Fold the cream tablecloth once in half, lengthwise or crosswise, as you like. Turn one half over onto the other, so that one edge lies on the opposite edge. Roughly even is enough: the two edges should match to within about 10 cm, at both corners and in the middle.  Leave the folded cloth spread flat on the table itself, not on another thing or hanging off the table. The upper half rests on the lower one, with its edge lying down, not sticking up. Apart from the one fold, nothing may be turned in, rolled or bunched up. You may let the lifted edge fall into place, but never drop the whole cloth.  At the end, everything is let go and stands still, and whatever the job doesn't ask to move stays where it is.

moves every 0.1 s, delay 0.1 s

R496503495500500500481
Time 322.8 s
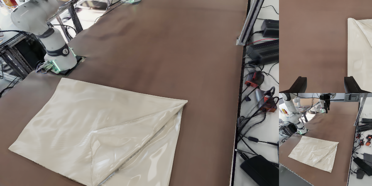C548 R502551415500600502465502406063e390497451

R492506490500500500481
R481514474500500500483
R472521459500500499490
R460528444
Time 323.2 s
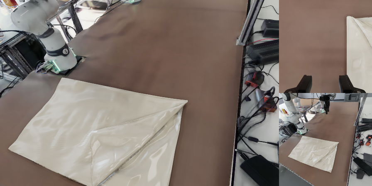C548 R500553412499600502464502407045e389497451

R451533436
R446536434499498498500
R445538435499498498500
R446539437499498498500
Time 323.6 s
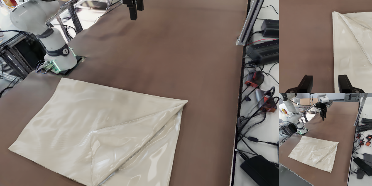C548 R487563392498600502464501407044e384495449

R447539438499498498500
R448540438499498498500
R448540437499498498500
R450541437498498498500
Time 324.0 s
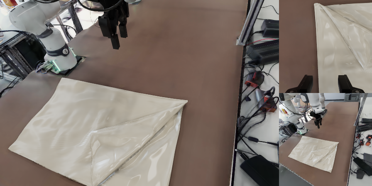C548 R471576372498600502464502407044e380495446

R452542436498498498500
R454544435498498498500
R456546434499498498500
R457548434499498498500
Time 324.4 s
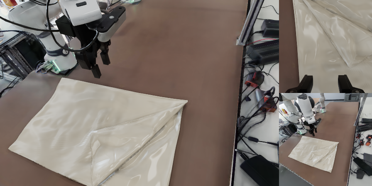C548 R455589353498600501464501407044e380495442

R459549434499498498500
R461550434499498498500
R462551434499498498500
R463552433
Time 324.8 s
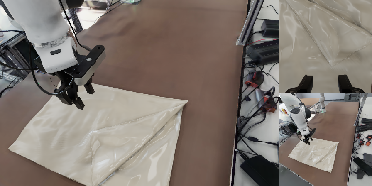C548 R439603335498600501465500406044e383499433

R465552430
R467554429
R468556429
R471557433
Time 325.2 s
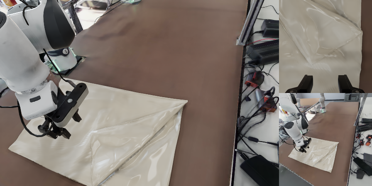C548 R426620318499600501465501406044e386506421

R474556437
R480552444
R484549449498498498500
R490543456498498498500
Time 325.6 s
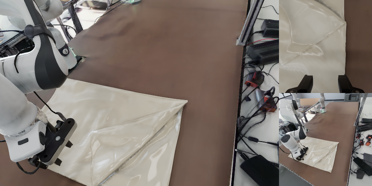C548 R415637304498600502465501406044e389517409

R494539461498498498500
R498532468498498497500
R500527472498498497500
R502518477498499497500
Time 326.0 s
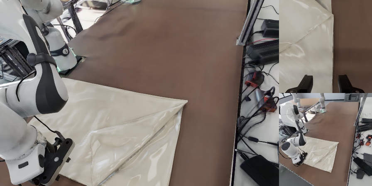C548 R410649296497600502466501406044e390526401

R503512480498499497500
R505505484498499497500
R506502486498499497500
R507500488498499497500
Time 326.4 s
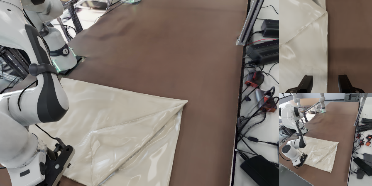C548 R409653294497600502466501406044e390530398

R507499489498499497500
R506499489498499497500
R505500490498499497500
R505500490499499497500
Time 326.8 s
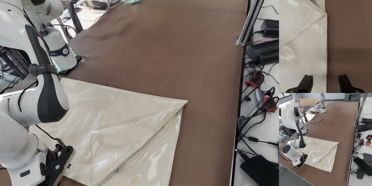C548 R409653293497600501466500406044e390530398

R505500490499499497500
R505500490499499497500
R505500491499499497500
R505500491499499497500
R504500492
R503500493
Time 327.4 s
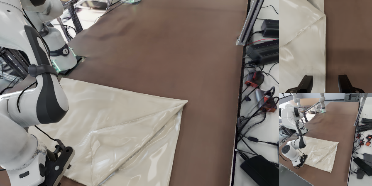C548 R410653292498600501467501406044e390531397

R503500494
R504500495
R503500495
R502500497
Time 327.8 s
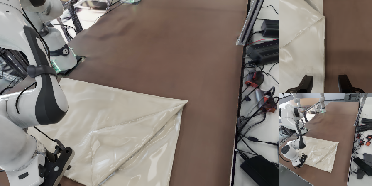C548 R410653292499600501467501406044e389531397

R501500498
R501500498
R501500498
R501500498
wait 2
R501503498
R500506498
R500509498
R499510497
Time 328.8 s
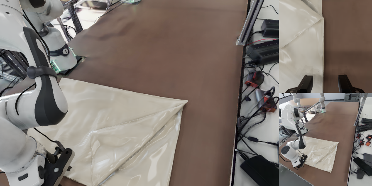C548 R410653291500600501467501406044e389532397

R500508497
R500508497
R501508497
R501508498
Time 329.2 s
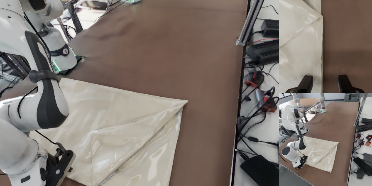C548 R410656291500600501467501406044e389534396

R501509498
R500510498
R500510498
R500511498
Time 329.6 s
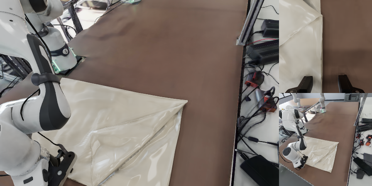C548 R410658291500600501467501406044e389535395

R500513498
R500500500
R500500500500500500500
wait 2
R500500500500500500460
R500500500500500500460
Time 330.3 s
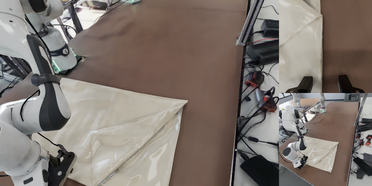C548 R410659291500600501467501406043e389535395

R500500500500500500460
R498502499500500500465
R497503500500500501472
R496504499500500501479
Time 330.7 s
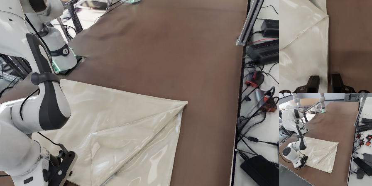C548 R411658291501600502468502405018e389535395

R495504499499500501486
R496506501500500501491
R496506502500500501491
R496506502500500501491
R496506502
R496506502
R496506502
R496506502
R496506502
R496505502
R496505502
R496505502
R496505502
R496505502
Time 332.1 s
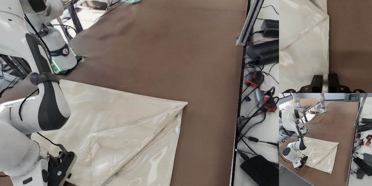C548 R411658290501600501467502405009e389535395

R496505502
R496505502
R496499502
R496494502
R497477503
R497460504
R500436511
R502415520
R505401533
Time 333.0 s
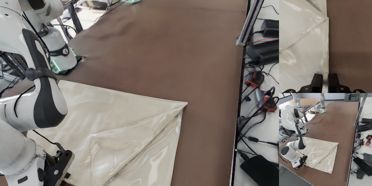C548 R412651289502600500468501405009e388532397

R507397546
R509403561502502503491
R510410571502503503491
R512421582502503503491
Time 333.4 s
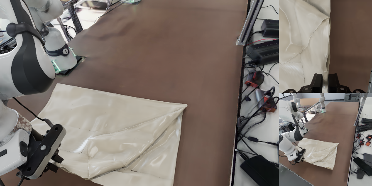C548 R417625296502600500469500405009e386518407

R513430589502503502491
R515441596501503502491
R515450600500503502491
R516463605494502504491
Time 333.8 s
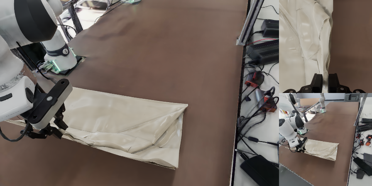C548 R425606315502600500469500405009e382504424

R517473608489502506491
R518487608482502507491
R519497607477502507491
R517511604474501507491
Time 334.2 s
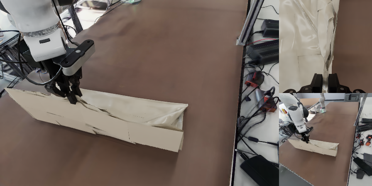C548 R434599340495599489469488406009e374494442

R515520600472501507491
R512533592472501507491
R510542583472501506491
R508553569472502506491
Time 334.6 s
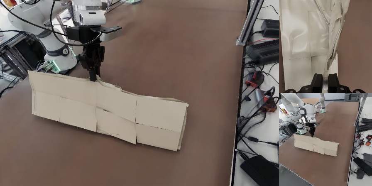C548 R444606369485592464473461412009e367491457

R506560558472502506491
R505563544473502506491
R504564533475502506491
R504557521477503506491
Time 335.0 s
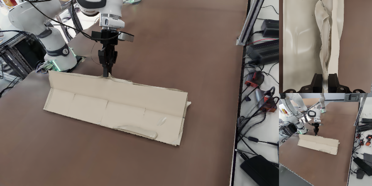C548 R447624388480578441478438425009e375492457

R505550513478503505491
R507538505481503504491
R507531500483502503491
R505522494487502502491
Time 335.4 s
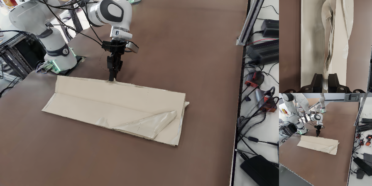C548 R448640397475566429482425437009e393498450

R503515491489502501491
R502509490493502500491
R501506490495502499492
R500504490496502498492
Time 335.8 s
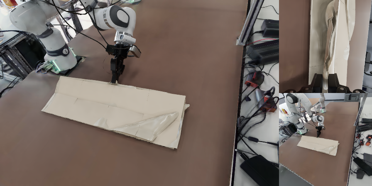C548 R449644397473559424485419443008e401503447

R500503490496502497492
R499502491497502497492
R499502491497502498492
R499502491497502498492
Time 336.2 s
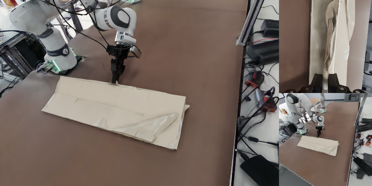C548 R449644397473559424484419443008e402503447

R499502491497502498492
R499502491497502498526
R499502491497502498526
R500499495497502498526
R503494498497501498519
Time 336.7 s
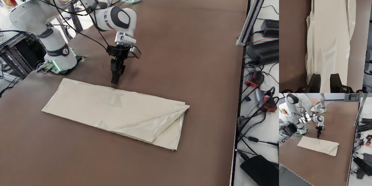C548 R449645397473559424484419443019e402504446

R507480507497501498512
R510469516496500498506
R511450525496500498500
R510432530496500499500
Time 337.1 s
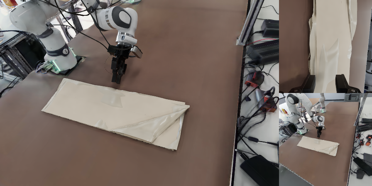C548 R451645400473560425482420443035e402503447

R507421525496500500500
R504417519496499500500
R498430509496499501500
R494444504497500501500
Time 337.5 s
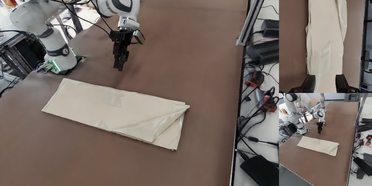C548 R456629408474559424481420444035e395498454

R490463500497500502500
R488476499498500502500
R487483500497500502500
R487486500497501502500
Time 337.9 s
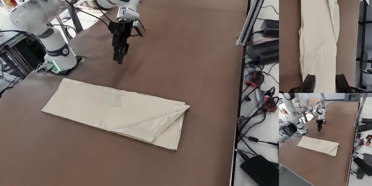C548 R457621408474559424481419444035e389496458

R487486500497501502500
R488486500
R489486500
R489486500
R489486500
R489486500
R489486500
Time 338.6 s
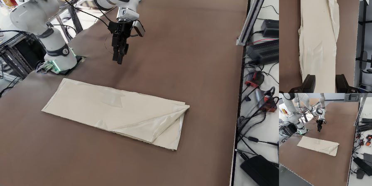C548 R457621408474559424481419444035e389496458

R491487501
R493489501
R496493501
R497496500
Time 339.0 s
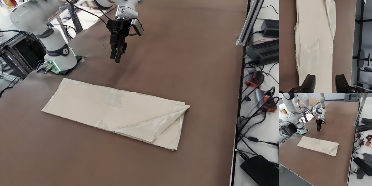C548 R455618409472557423482418446035e387495459

R499500499
hold
hold
hold
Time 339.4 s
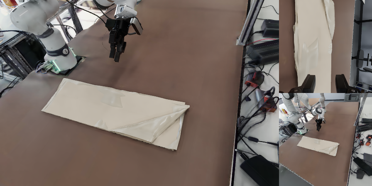C548 R454617409472557422482418446035e386495459

hold
hold
hold
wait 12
R502499500
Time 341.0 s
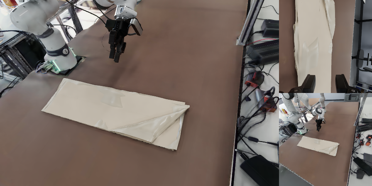C548 R454618408472557422482418446035e386495459

done
